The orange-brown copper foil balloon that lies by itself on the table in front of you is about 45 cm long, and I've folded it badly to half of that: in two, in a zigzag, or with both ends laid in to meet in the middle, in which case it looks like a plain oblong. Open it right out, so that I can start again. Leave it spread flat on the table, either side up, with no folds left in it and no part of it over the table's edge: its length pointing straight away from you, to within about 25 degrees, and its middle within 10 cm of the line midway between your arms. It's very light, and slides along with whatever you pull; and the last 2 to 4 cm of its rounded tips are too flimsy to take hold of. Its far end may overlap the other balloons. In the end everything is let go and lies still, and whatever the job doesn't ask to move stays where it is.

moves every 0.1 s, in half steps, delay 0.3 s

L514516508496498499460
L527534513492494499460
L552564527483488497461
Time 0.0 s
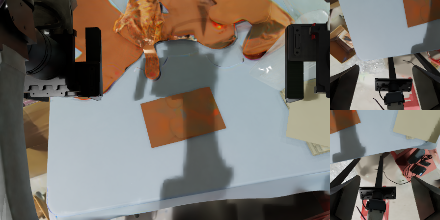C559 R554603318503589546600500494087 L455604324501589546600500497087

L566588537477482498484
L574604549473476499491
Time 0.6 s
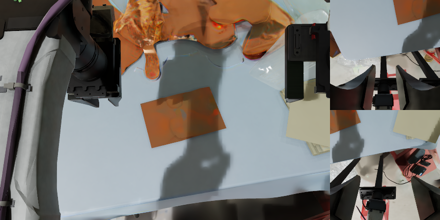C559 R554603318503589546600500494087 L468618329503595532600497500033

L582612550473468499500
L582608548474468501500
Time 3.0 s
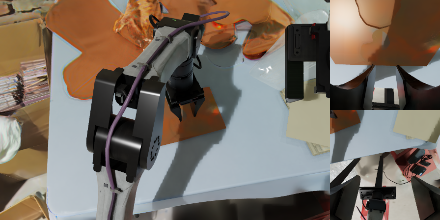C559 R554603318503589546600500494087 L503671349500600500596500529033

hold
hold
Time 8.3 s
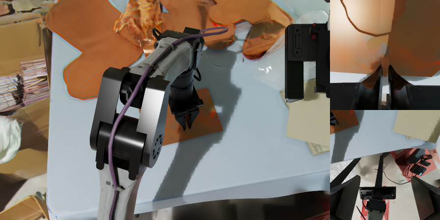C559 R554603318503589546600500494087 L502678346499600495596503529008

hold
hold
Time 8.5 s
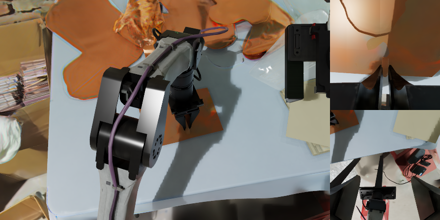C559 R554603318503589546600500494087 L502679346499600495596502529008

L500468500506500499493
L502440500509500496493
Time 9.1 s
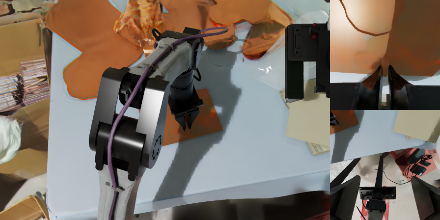C559 R554603318503589546600500494087 L502677346499600496596502529008

L543324480511452482493
L548346475507436480493
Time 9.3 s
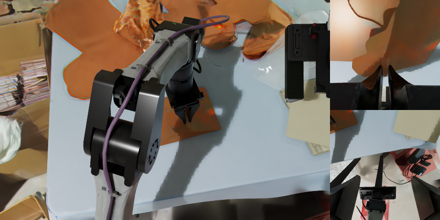C559 R554603318503589546600500494087 L503667347501600501596499529008

L545380482503424481493
L541400492503416483493
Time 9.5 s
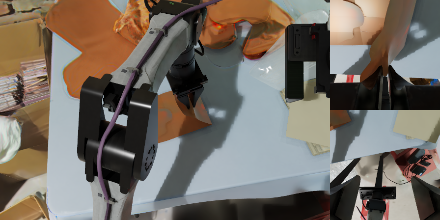C559 R554603318503589546600500494087 L506654349505600508593492535008

L541426523509414480493
L540444550516414479493
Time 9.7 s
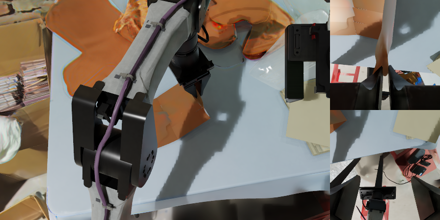C559 R554603318503589546600500494087 L510644349508599512587487548008

L535472591528418477493
L532490632540422476493
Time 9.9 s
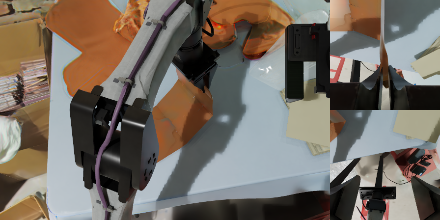C559 R554603318503589546600500494087 L513638349509598515576483563008

L518512665549430477493
L506536678551438480493
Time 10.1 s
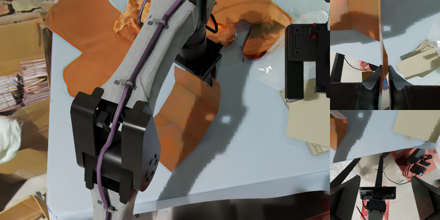C559 R554603318503589546600500494087 L516636351510598517561480577008

L497564682552450482493
L488578687554460482493
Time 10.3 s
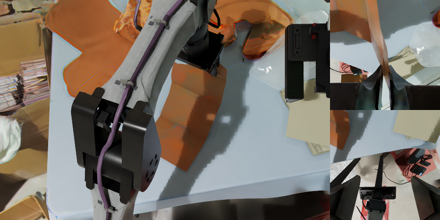C559 R554603318503589546600500494087 L519636359512595527545470584008

L487584681554474482493
L492582676552484482493
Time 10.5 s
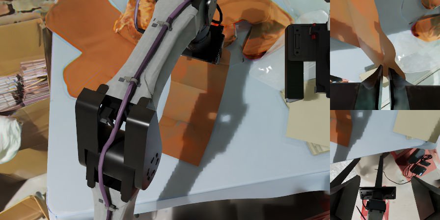C559 R554603318503589546600500494087 L521639368512592538533460586008

L500586655534490488493
L504592633517494493493
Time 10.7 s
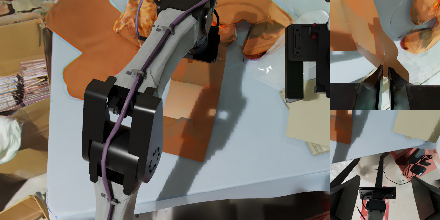C559 R554603318503589546600500494087 L520649379511588546524453585008

L507574602507496495493
L505554572503498495493
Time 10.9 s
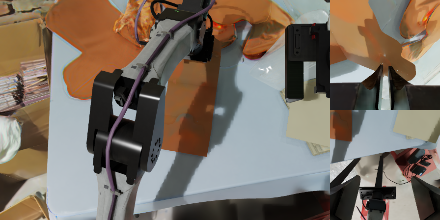C559 R554603318503589546600500494087 L519658389512584553520446582008

L497528537
L494506523
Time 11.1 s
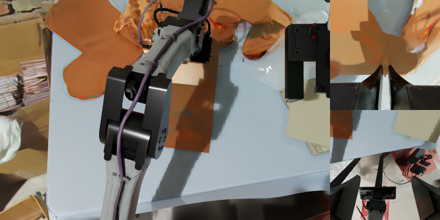C559 R554603318503589546600500494087 L520668398512583554518444581008

L493496516
L493494516
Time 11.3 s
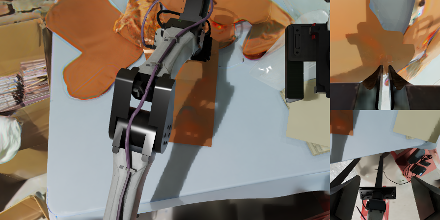C559 R554603318503589546600500494087 L520673403512583555518444581008

L492498514
L492498514
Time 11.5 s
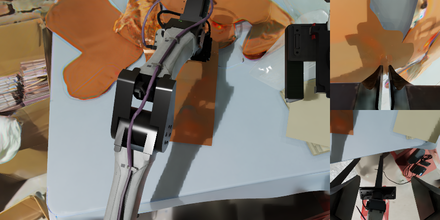C559 R554603318503589546600500494087 L520673403512583554518445581008

L494500513
L496504509
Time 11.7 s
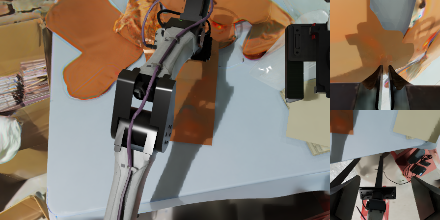C559 R554603318503589546600500494087 L520673403512583554518444581008

L500504502
L502504500
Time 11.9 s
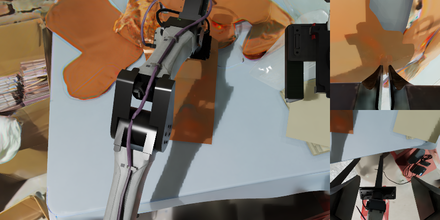C559 R554603318503589546600500494087 L520673404512583555517444581008

hold
hold
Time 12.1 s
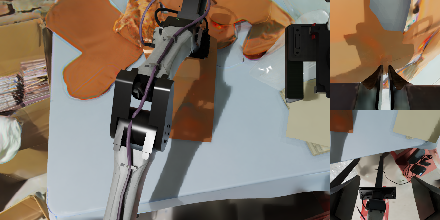C559 R554603318503589546600500494087 L519673405512582555516443581008

R500500500500500500460 L502500500500500500533
R500500500500500500460 L502498500500500500533
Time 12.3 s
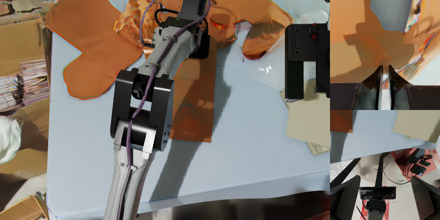C559 R554603318503589546600500494087 L519673405512583555516444581008

R500500500500500500463 L502498500500500502526
R500500500500500500485
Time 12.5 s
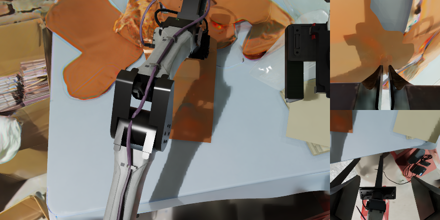C559 R554603318503589546600500494079 L519673405512583555516444581011

R500500500500500500491
hold
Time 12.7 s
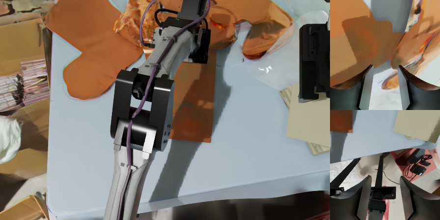C559 R554603318503589546600500494046 L519673405512583555516444581040

hold
hold
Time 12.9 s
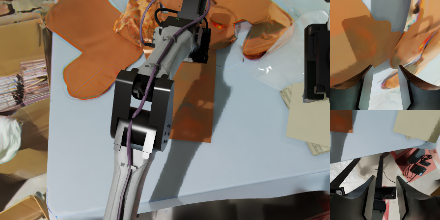C559 R554603318503589546600500494035 L519673405512582555516443581040

hold
hold
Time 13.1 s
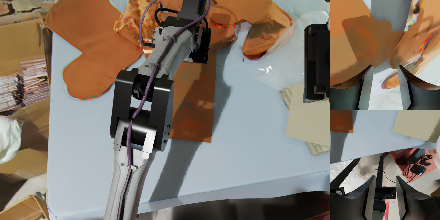C559 R554603318503589546600500494034 L519673405512583555516444581040

L499476492
L495450483
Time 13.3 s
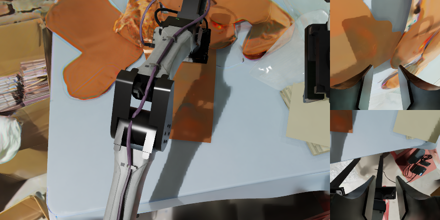C559 R554603318503589546600500494034 L519673405512583555516444581040

L486414466
L477378451
L452348427504512509500
L433332413508524519500
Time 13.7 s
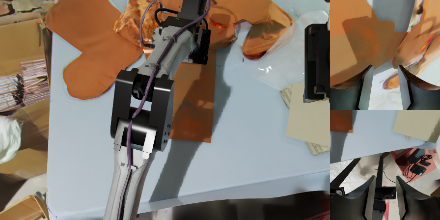C559 R554603318503589546600500494034 L519674404512584553517445582040

L410350397505534528500
L392378388500538535500
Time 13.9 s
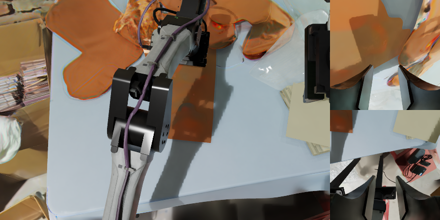C559 R554603318503589546600500494034 L517670399511586551518448584040

R488516510496492499500 L384404379495542540500
R473534521491484498500 L387416372491544540500
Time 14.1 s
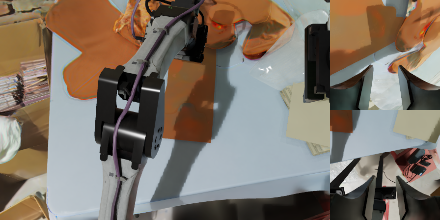C559 R554603318503589546600500494034 L514658393510585551524448582040

R450566540484470493500 L390416368491546542500
R433590557478458490500 L390412366493546542500
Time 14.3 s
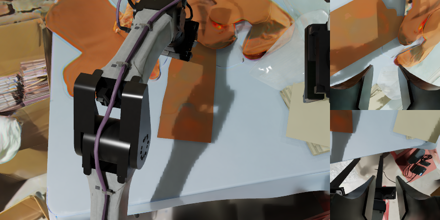C559 R554603318503589546600500494034 L505649386508586551534450579040

R426606571475450486500 L388412364494546544500
R427612576475446484500 L383414363492544544500
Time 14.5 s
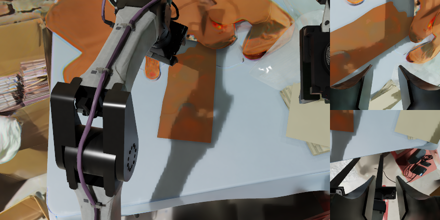C559 R552606319501590544600500498034 L497643378505588548546455577040

R427612578476444482500 L381418361492544546500
R425612577476442482500 L380424357490544547500
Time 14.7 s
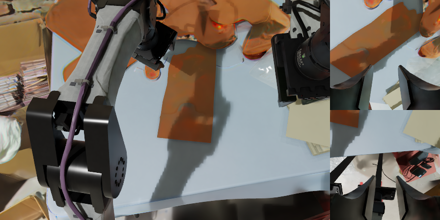C559 R545613323497593537599499510034 L489637369503589546557460572040

R424612575476442482500 L380428355488544547500
R424608575477440484500 L382428355488544547500
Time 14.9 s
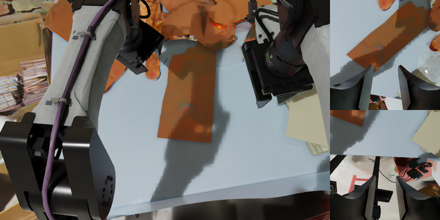C559 R538622329495596529597498524034 L481630361499589546567466566040

R425600577479440486500 L394438367488542545500
R424596575479438486500 L406446377487538541500
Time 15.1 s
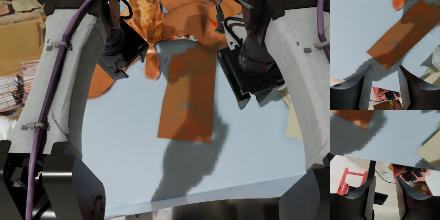C559 R532633335494598520592498538034 L472624352495589545575473560040

R434588561481444485500 L431462403488532533500
R446582547481450487500 L449472424491524526500
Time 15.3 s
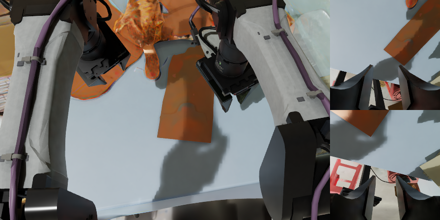C559 R525643341495599511586499552034 L464618344491589545583481553040

R462576525484466489500 L470480447495516519500
R472572515486480490500 L481480463499510514500
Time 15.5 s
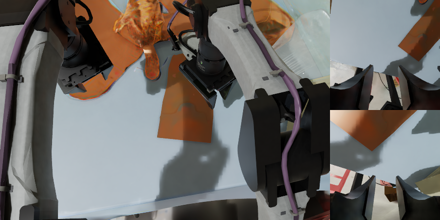C559 R518651348496600507577499563034 L457614337487589544588489547040

R482568503488488492500 L484482470502506510500
R483564505493492493500 L487482474501502508500
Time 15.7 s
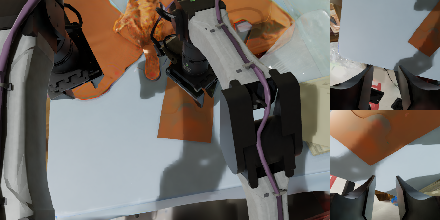C559 R513659354497600504570499572034 L454614333486590542591495542040

R487540504497494494500 L487482476503502508500
R492524501497494496500 L488482478503500508500
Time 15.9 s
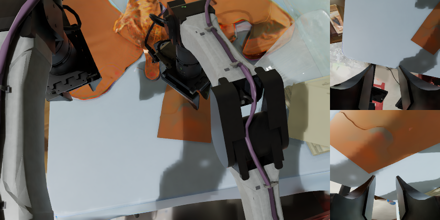C559 R511664355498600501567501574034 L454613332486590541592497540040

R497514494495494495500 L490482481505500507500
R501512492495496495500 L493490485
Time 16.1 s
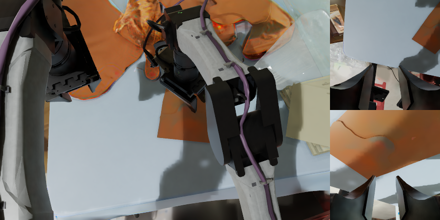C559 R510668356498600500566501575034 L453613331485590540592497539040

R500512490493496495500 L495500493
R500512490493496495500 L498508498
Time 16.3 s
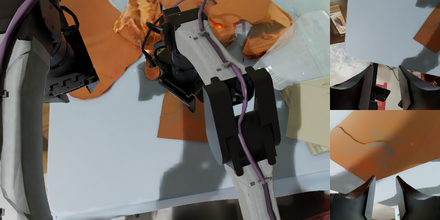C559 R509669357498600501566500575034 L453612330484590542592498539040

R500512490493496495500 L498512502
R501506492495496497500 L500508502
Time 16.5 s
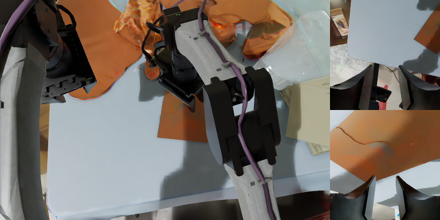C559 R509669357498600501566500575034 L452610329483588544592499539040

R501498494 L501508504
R503492495 L501506504
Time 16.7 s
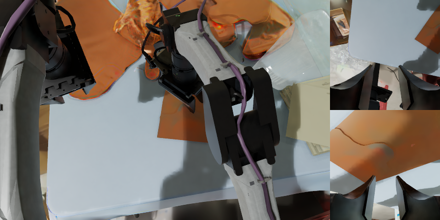C559 R509671356499600500566500576034 L452610328482588543592499539040

R503492495 L501504504
R503494495 L501502504
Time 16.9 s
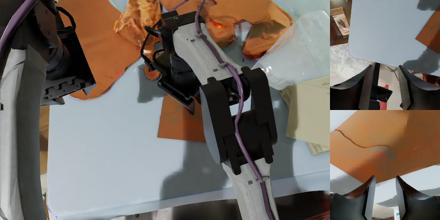C559 R508672356500600499565501576034 L452610328482589543592500539040

R503496495 L501502504
R501496496 L501502504
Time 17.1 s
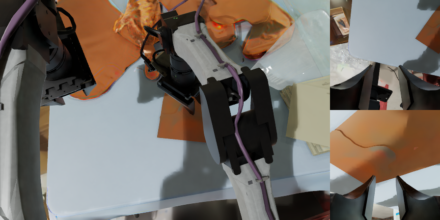C559 R509672356500600499564501577034 L452611328482589543592500539040

R502496498 L501502504
L501502504
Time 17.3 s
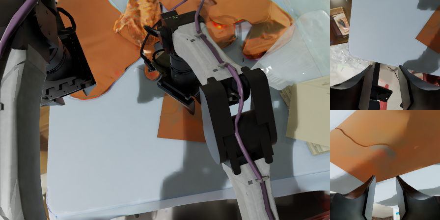C559 R509671356500600499564501577034 L452611328482589543592500539040

hold
hold
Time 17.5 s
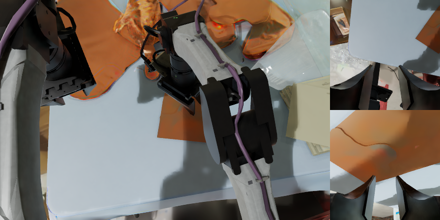C559 R509671356500600499564501577034 L452611328482589543592500539040

hold
hold
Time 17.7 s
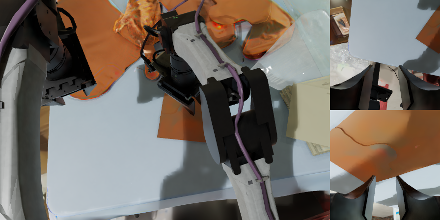C559 R509671356500600499564501577034 L452611328482589542592500539040

hold
R502504498
R501508496
R501512494
R500512498502502500500
R495510505506504501500
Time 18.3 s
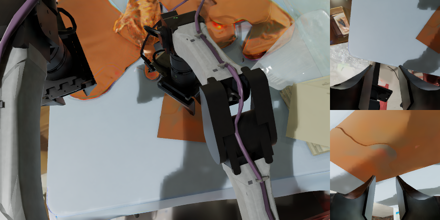C559 R509672355500600498564501577034 L452611328482589542592500539040

R494508509509504502500
R494510509511504502500
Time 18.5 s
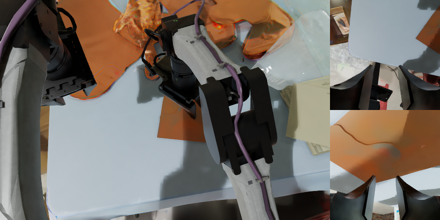C559 R510673353501600495564503577034 L452611328482589542592500539040

R492508510511504504500
R490504512513506504500
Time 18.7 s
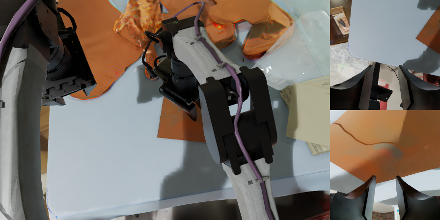C559 R510675352502600494564503577034 L452611328482589542592500539040

R489500516513506504500
R489502516513506504500
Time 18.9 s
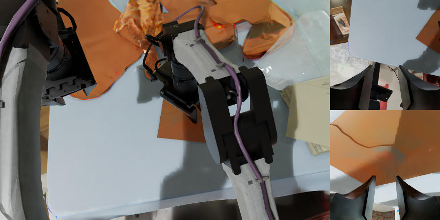C559 R510677351502600493564504577034 L452611328482589542592500539040

R489500516513506504500
R489506516511504504500
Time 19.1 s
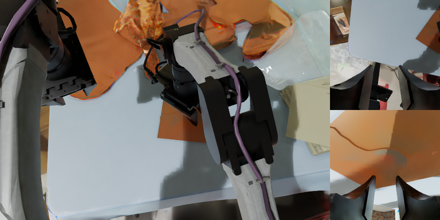C559 R510678351502600493564504576034 L452611328482589542592500539040

R489510516511504504500
R488516514509504502500
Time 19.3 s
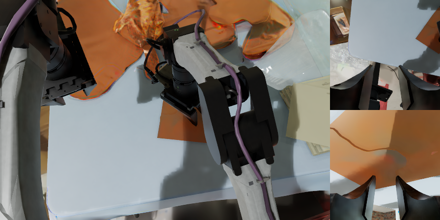C559 R510678351502600494565503576034 L452611328482589542592500539040

R500500500500500500500
hold
